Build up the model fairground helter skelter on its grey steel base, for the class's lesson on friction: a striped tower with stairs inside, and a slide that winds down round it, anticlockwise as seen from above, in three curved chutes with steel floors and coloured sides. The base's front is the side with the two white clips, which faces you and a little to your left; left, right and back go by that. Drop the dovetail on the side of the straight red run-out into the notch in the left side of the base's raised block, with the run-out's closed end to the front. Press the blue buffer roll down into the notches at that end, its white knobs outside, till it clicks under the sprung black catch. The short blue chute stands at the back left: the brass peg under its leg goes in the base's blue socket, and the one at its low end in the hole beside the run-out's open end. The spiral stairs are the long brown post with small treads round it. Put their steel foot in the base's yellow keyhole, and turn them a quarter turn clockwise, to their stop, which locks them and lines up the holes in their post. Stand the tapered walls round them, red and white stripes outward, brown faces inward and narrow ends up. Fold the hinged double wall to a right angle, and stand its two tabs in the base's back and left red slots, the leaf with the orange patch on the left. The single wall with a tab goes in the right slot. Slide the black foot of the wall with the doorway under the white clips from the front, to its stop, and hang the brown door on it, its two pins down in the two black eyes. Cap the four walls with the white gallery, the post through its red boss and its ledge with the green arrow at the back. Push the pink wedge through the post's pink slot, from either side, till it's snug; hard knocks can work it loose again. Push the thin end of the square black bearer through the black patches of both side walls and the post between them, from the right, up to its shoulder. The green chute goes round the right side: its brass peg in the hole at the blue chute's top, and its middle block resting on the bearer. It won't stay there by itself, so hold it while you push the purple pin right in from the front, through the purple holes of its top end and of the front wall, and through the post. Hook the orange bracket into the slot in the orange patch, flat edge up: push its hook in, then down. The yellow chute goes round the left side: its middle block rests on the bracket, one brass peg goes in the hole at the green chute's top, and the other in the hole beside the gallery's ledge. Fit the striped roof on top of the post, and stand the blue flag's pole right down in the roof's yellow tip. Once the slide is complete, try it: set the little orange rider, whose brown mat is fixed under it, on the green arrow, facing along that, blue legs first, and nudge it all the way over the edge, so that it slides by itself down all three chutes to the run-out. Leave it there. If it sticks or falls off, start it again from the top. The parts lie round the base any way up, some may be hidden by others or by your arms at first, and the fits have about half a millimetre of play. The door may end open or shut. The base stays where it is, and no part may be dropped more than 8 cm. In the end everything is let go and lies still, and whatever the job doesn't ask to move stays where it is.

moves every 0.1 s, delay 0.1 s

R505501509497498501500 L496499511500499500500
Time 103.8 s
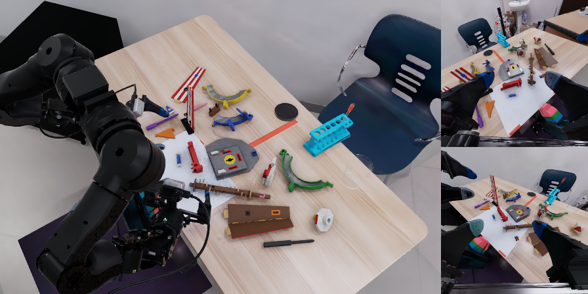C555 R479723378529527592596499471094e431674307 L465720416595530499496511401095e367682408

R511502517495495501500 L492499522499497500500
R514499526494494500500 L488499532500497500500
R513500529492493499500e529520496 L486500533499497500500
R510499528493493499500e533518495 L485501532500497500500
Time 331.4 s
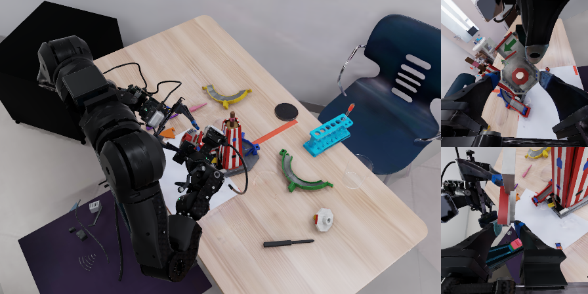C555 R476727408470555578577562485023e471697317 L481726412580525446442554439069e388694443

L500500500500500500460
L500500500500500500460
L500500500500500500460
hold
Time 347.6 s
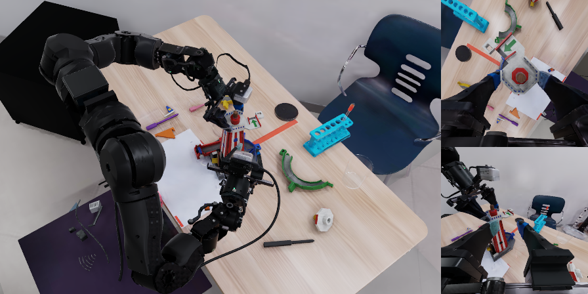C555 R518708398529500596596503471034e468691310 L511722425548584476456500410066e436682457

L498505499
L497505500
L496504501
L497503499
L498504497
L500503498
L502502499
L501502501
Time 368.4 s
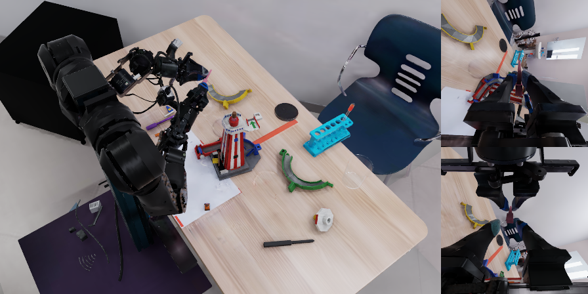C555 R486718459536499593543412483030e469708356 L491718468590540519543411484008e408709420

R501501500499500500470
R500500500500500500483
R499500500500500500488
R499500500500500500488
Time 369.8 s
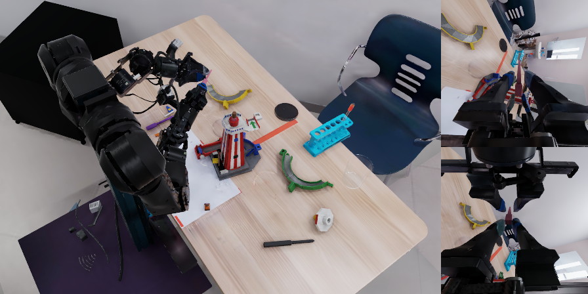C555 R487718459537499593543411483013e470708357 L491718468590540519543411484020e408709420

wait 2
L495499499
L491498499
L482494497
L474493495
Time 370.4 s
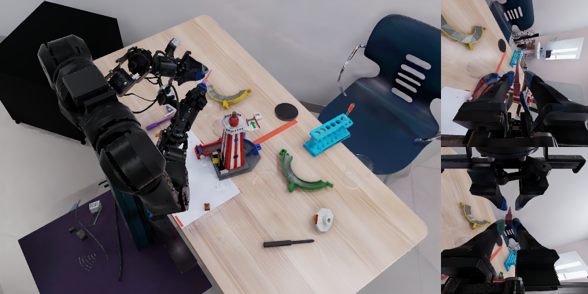C555 R487718459537499593543411483013e471708357 L490716468590538519542410484020e407709420

R505491496497498501490e514497493 L473492493502501502500e485498486
R511481492495497501490e522496487 L475493492504502502500e487498486
R517468490495496500490 L486494490507505499500
R518464489495495501490 L495497487509508499500
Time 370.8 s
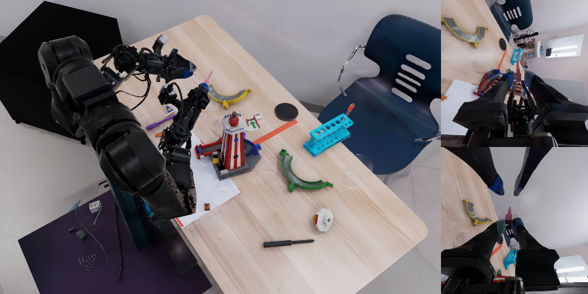C555 R488715457533507594545411491013e475707354 L482712465591538518541411479020e402709416

R519465489496496501490 L499499487509508499500
R520466489496496501490 L500499488510508499500
R519466489494496501490 L500499488511509499500
R520466489495497500490 L499500489510508499500
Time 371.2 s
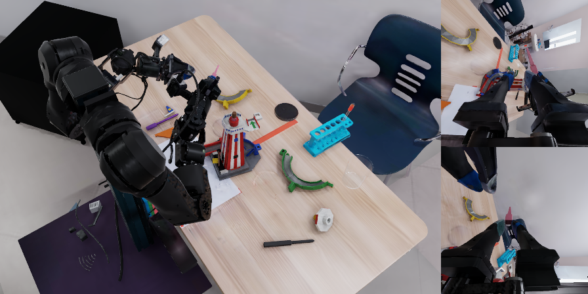C555 R495704453526517595548412503013e483704349 L482710461594532513534414463020e399708415

R520465489496496500490 L499501489510508499500e495498497
R521467488494495500490 L500501489511508499500e496499497
R521466489495496500490 L501501489510508499500
R521465489496495499490 L501503488510508499500
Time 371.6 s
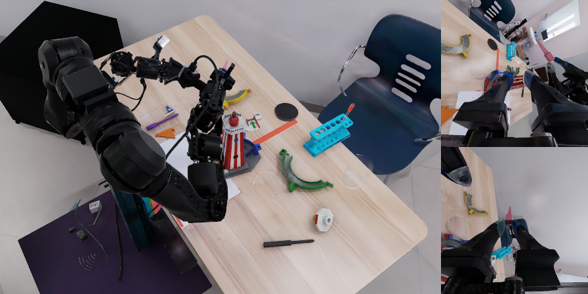C555 R502693448519527594549414515013e492699348 L482708457596527507526420446020e397707414

R521467489495494499490 L501504488510508498500
R523468489496495499490e529471495 L501504489509507499500
R523469489496495498490e529466492 L501505489510508499500
R526472486494494497490 L501504488511509498500
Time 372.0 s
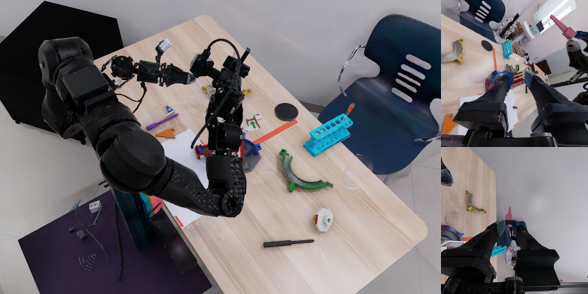C555 R508681444510533594547416525013e501690347 L484708452597522500517427433020e396707414

R522474488495494498490 L501505490510508499500
R525477483496494496490 L502506488511508499500
R525482479497491494490 L503506487512509498500
R524486481498494494490 L502505488509508499500
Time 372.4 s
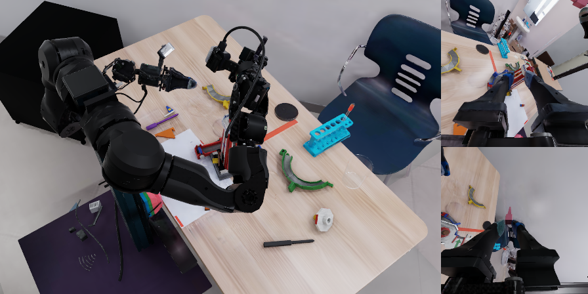C555 R515672439502538592542416534013e510675342 L485708449598520493508437423020e395707415

R516501478501497493490 L502505489509508499500
R505514473505496492490 L503505487512509498500e491496512
R502521474503497494490e489494467 L503505488510508498500e490495514
R495524477503499496490e488494470 L502506488510508499500
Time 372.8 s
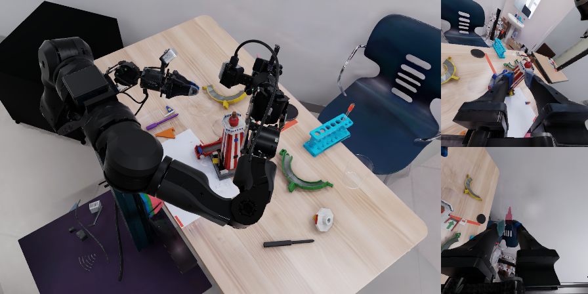C555 R522672429500536593530411534013e509667329 L486709443597517484495450413020e394706417

R492523477505500495490 L502507488510508499500
R490526476505500495490 L503506487509508498500e494495515
R488530477504500496490 L504505487510509498500e493494519
R487529477505501497490 L502507486512510499500
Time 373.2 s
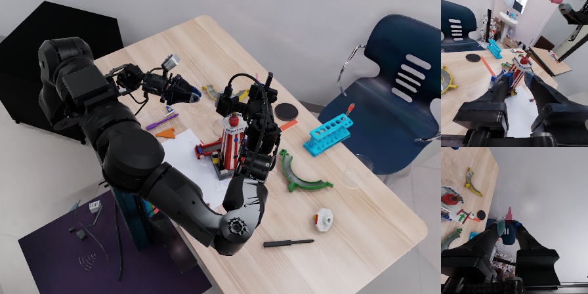C555 R521681420504528596522406527013e503665319 L488711438596517477484462409020e392705421

R487529477504502498490 L503505488511509498500
R487530478504502497490 L504504488510508497500e498496516
R487530479505502497490 L504504487510508497500e497494520
R488532479504502498490 L502506487511509499500
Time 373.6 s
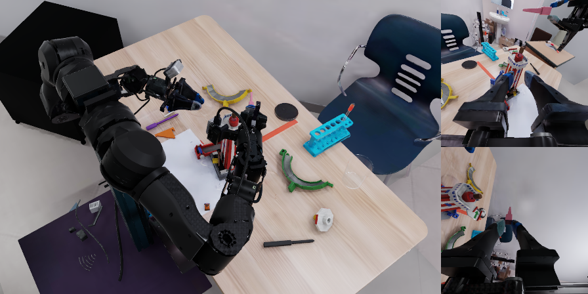C555 R517692412508520598516403518013e497665312 L489713433593517468472477407020e392704425

R489533481504502497490e490509493 L502505490510508499500
R491534482504502495490e491514496 L503503491509507497500
R494533484504502496490 L502503492507506497500e499493520
R494530491504500497490 L502502492506505498500e497490523
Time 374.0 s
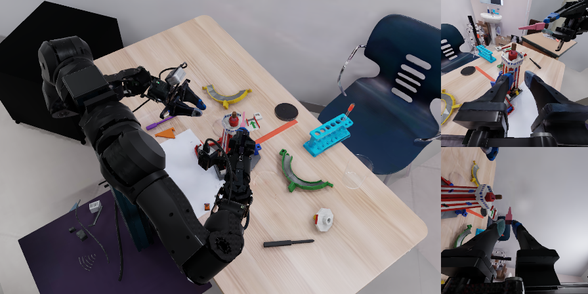C555 R512704404511513599510401511013e494668309 L490714428591518462463490408020e392703429

R497525496504500496490 L499505495507505501500
R498522499503500496490 L500503497506504500500
R500514499e494515502 L500501498503502499500
R499510503501500499490e493514501 L500501498502502499500e498491518
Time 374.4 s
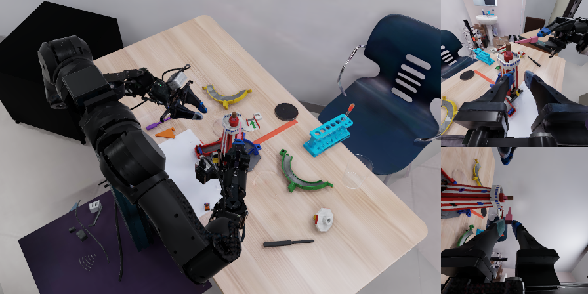C555 R511712403511507599504400506013e493674311 L491715426589520458458496409020e392701435

R499506506 L500502498502502500500e498488521
R497506506501499499490 L498504500504503501500
R499505505 L499502501503502500500
R499503505
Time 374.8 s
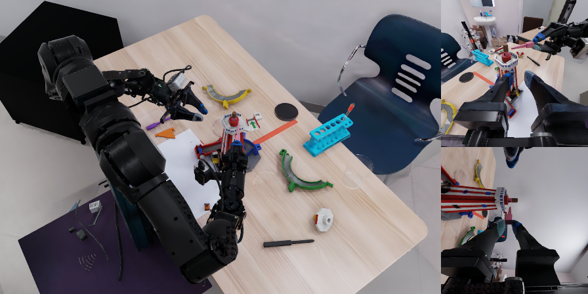C555 R510715405510506599503400506013e492678312 L491715425588519456456499410020e392698440

R498501507 Le499490515
R498500508e494510502 Le499488518
R498499506e493510501 L498502502
R499498502 L500500502
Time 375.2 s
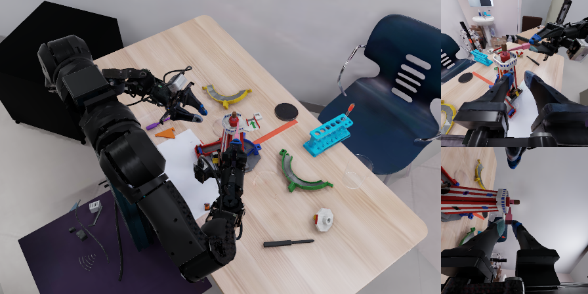C555 R509716407511506599502400506013e491680313 L491716425587520455455499411020e392696443

hold
R499499501
R499499501
R499498502
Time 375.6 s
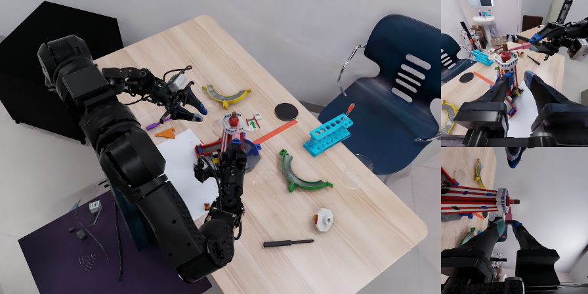C555 R509716407511506599502400506013e490681313 L491716425587520456455500411020e392696444

hold
hold
hold
hold
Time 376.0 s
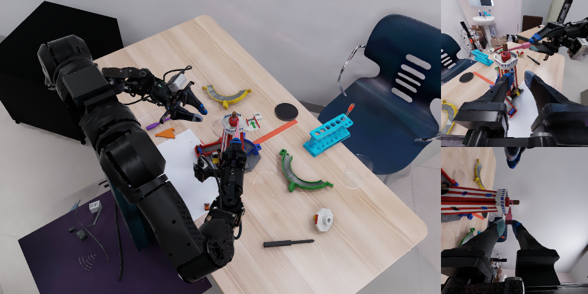C555 R509716407511506599502400506013e490681313 L491716425587520456455500411020e392696444

R498499500500499498490
R497499500
R498500500500499498490
R498500500
hold
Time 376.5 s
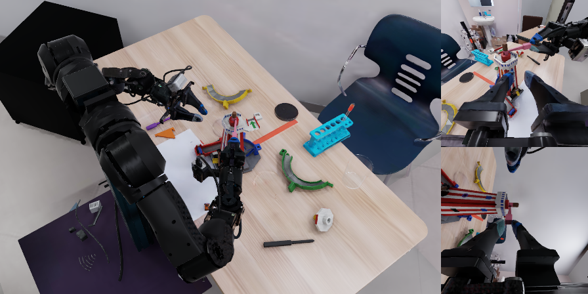C555 R508716408509506599500400506013e490681313 L491716425587520456455500411020e392696444

hold
hold
hold
hold
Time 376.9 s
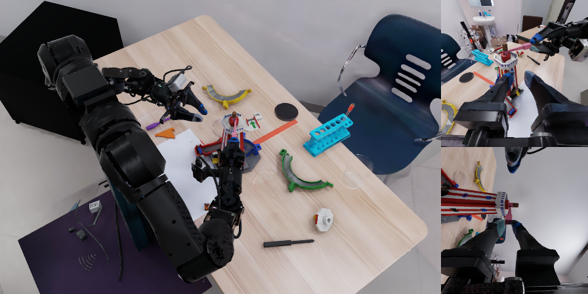C555 R508716408509506599500400506013e490682313 L491716425587520456455500411020e392696444

hold
R500500501500500499490
R500501502
R500501503
R500501503
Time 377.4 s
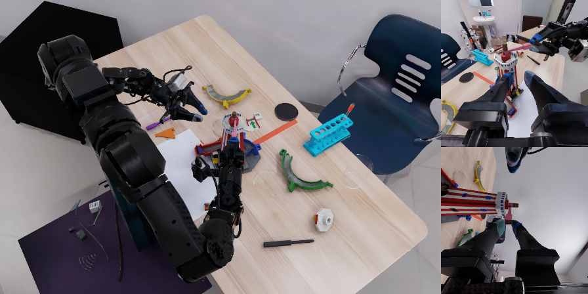C555 R508716408509505599499400505013e490682313 L491716425587520456455500411020e392696444

R499501502
hold
R499501501e494505498
R498500501e493505498
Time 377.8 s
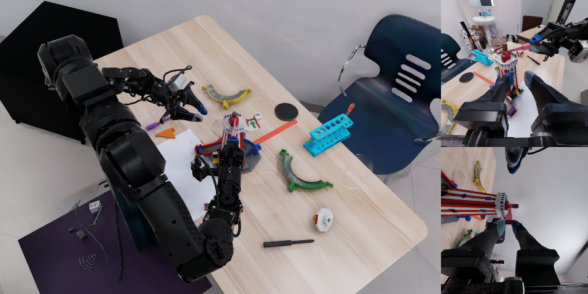C555 R507716409509505599499400506013e490682314 L491716425587520456455500411020e392696444

R501499501500496500490
R504499501500492499490
R507499501500490498490
R505499500500494499490
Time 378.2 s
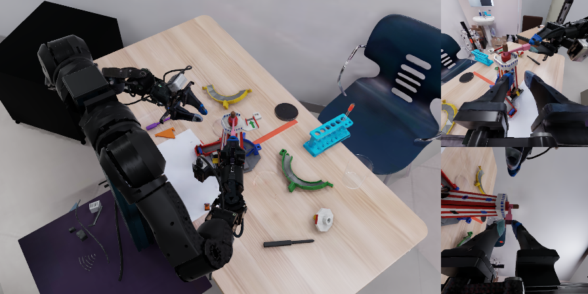C555 R507716409502506600499400506013e489684314 L491716425587520456455500411020e392696444

R506499501500493499490
R505500501500489500490
R507500502500490499490e502509510
R507500502500490499490e502510512
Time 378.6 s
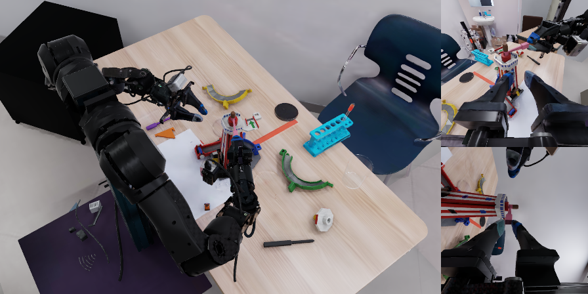C555 R509715409490506599498400505013e492684317 L491716425587520456455500411020e392696444

R508500502500490500490
R507500502500492500490
R506500503500491499490
R506500504500490500490
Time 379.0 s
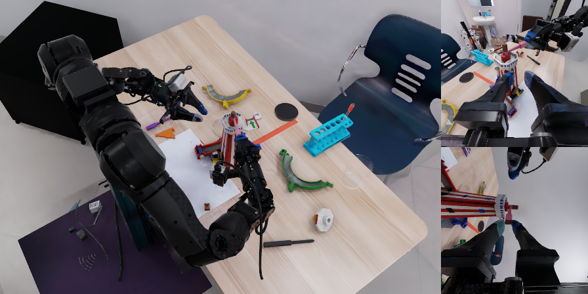C555 R511715410477505597497400505013e493687322 L491716425587520456455500411020e392696444

R506500504500493500490
R504500504500496500490
R502500505500495500490
R501500504500497500490
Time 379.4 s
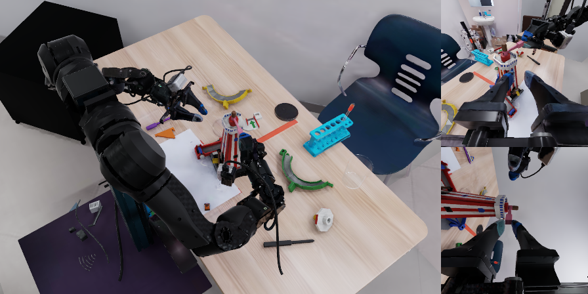C555 R513716411468505595496400504013e496689326 L491716425587520456455500411020e392696444

R501499502
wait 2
R500500501
R499500503499500500490
R498500506
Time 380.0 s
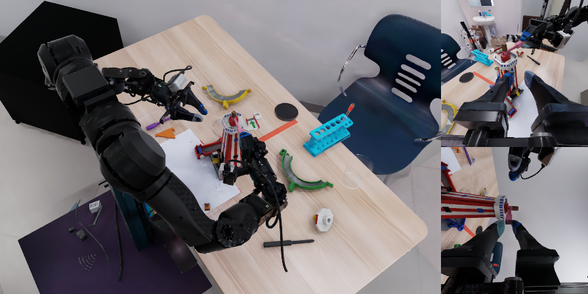C555 R513716412467505594496400504013e496689328 L491716425587520456455500411020e392696444

R497500508
R498499507
R498499506
R498499507
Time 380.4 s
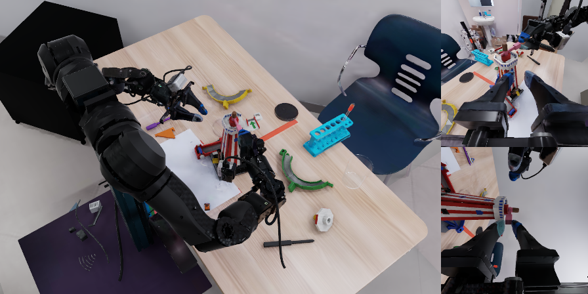C555 R512716414467506594496400505013e496689329 L491716425587520456455500411020e392696444

R497499507
R497499507
R498499507
R498499507
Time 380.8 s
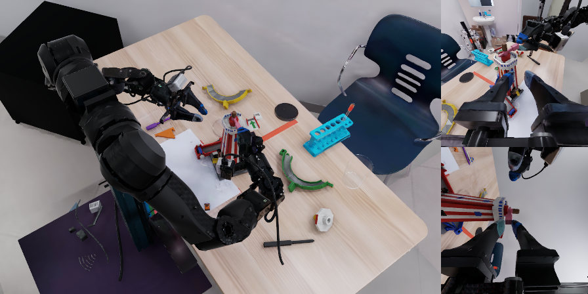C555 R511716416467506594496400505013e496690330 L491716425587520456455500411020e392696444

R499499505
R499499503
R499499503
R499499504
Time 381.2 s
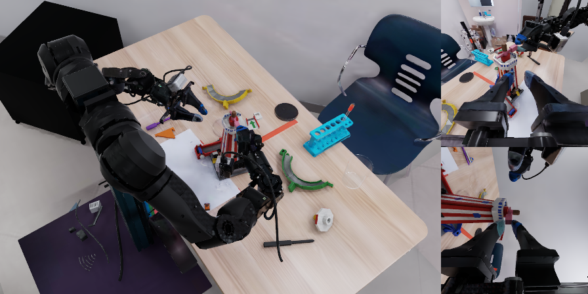C555 R511716417467506594496400505013e496690331 L491716425587520456455500411020e392696444

R499499504
R499499503
R499499503e497505503
R499499503e497505503
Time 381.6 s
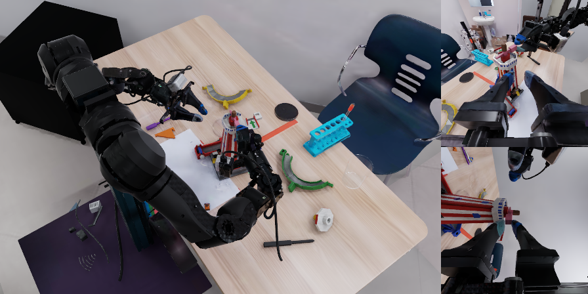C555 R511716418467507594496400505013e496690331 L491716425587520456455500411020e392696444

R500500500500500500490
R500500500
R501500499
R501500498
hold
R501500498500500500514
R501500499500500500510
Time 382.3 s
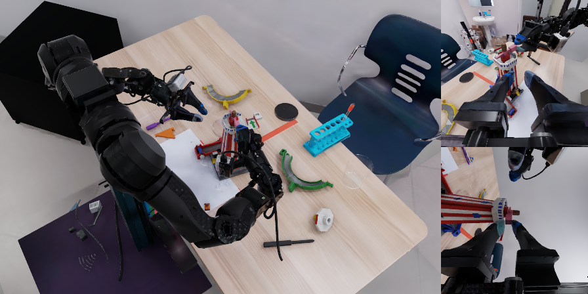C555 R511716418467507594496400505014e496691331 L491716425587520456455500411020e392696444

R501500499500500500507
hold
hold
hold
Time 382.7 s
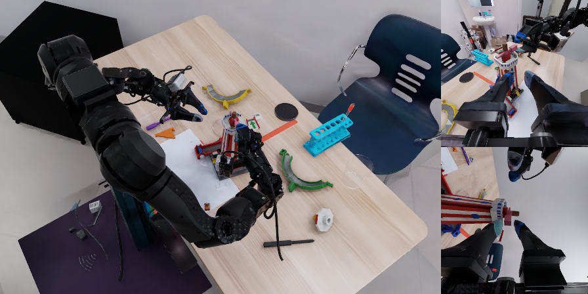C555 R511716418467506594496400505022e496691331 L491716425587520456455500411020e392696444

R501500496
R503500493
R505500486
R509500480
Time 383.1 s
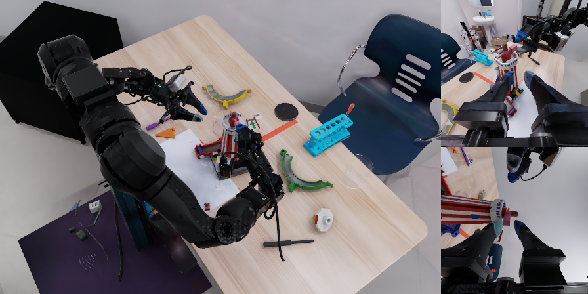C555 R511715416465505594496400504022e496691330 L491716425587520456455500411020e392696444

R512504478498504501500
R513506480498506503500
R515514487498510506500
R518519493497514509500
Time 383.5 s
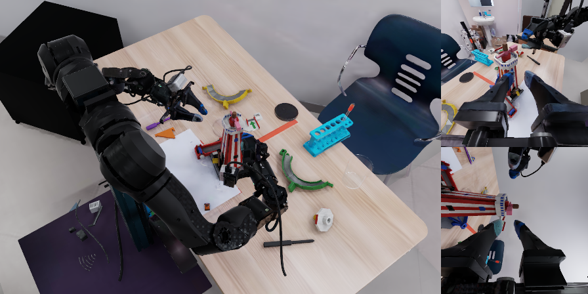C555 R515716409470506595499400505022e495690327 L491716425587520456455500411020e392696444

R518523496497517511500
R516523498497517511500
R515524499497517511500
R515523499497517511500e487512502
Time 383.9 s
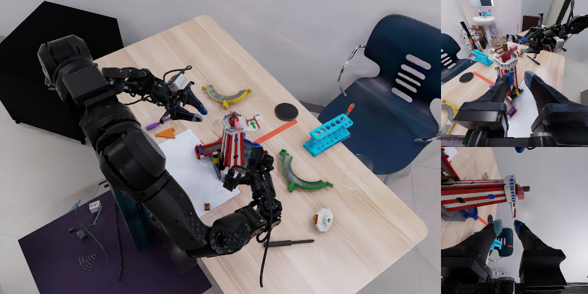C555 R522724408491507599513401508022e492692326 L491716425587520456455500411020e392696444

R514522499498517512500
R514522498498517512500
R513523497497517511500
R513522497497517511500
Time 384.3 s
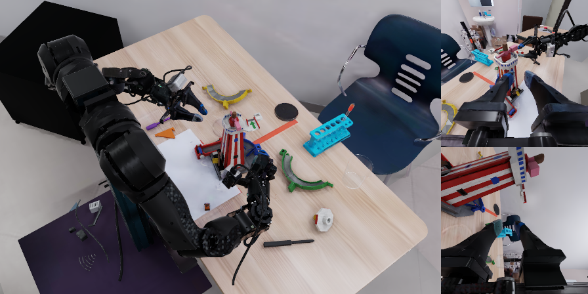C555 R528732407513510599530405505022e488696327 L491716425587520456455500411020e392696444

R511521498498516512500
R511520498498516512500
R511520497498516512500
R510519497499516512500
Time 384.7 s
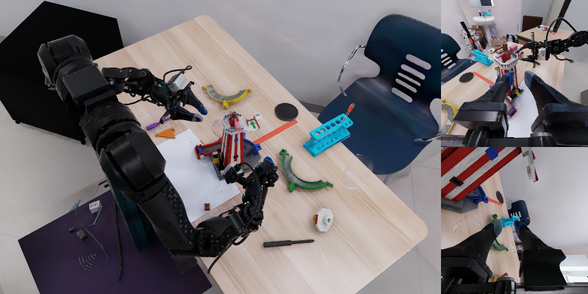C555 R532740407532516593545411499022e484699329 L491716425587520456455500411020e392696444

R509517498499516512500
R509517497499516513500
R509515496500516513500
R508513497500516513500
